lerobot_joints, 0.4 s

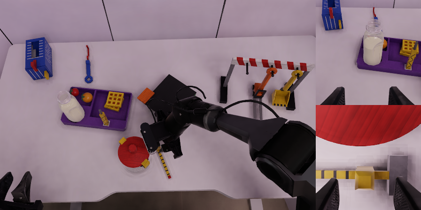R joints 42 118 -72 24 40 -88, 258 21 53, -6 34 -94, 93 36 7, 43. L joints -2 2 -32 4 62 -5, 111 316 275, 88 1 -48, 1 -100 0, 33. Camera -6 7 850, 44 2 -90, -1 -100 -3
{"right_j1.pos": 42.0, "right_j2.pos": 117.7, "right_j3.pos": -71.8, "right_j4.pos": 23.9, "right_j5.pos": 40.0, "right_j6.pos": -88.4, "right_grip.pos": 43, "left_j1.pos": -2.3, "left_j2.pos": 1.7, "left_j3.pos": -31.8, "left_j4.pos": 3.9, "left_j5.pos": 62.0, "left_j6.pos": -4.8, "left_grip.pos": 34}

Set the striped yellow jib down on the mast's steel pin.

{"right_j1.pos": 42.7, "right_j2.pos": 119.6, "right_j3.pos": -71.2, "right_j4.pos": 24.9, "right_j5.pos": 37.8, "right_j6.pos": -89.1, "right_grip.pos": 43, "left_j1.pos": -2.3, "left_j2.pos": 1.7, "left_j3.pos": -31.8, "left_j4.pos": 3.9, "left_j5.pos": 62.0, "left_j6.pos": -4.8, "left_grip.pos": 34}
